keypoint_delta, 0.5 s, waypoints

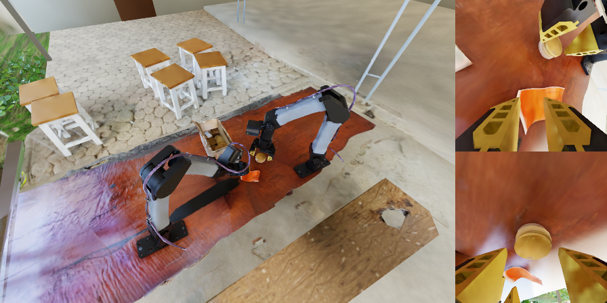R 176 770 577, -5 100 -8, 93 1 -36, 71. L 77 769 491, 57 72 40, 82 -51 -26, 30. Camera 806, 0 79 62, 100 0 0

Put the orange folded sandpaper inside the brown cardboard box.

R508467498466484508472509505 L487492488502500499493505499
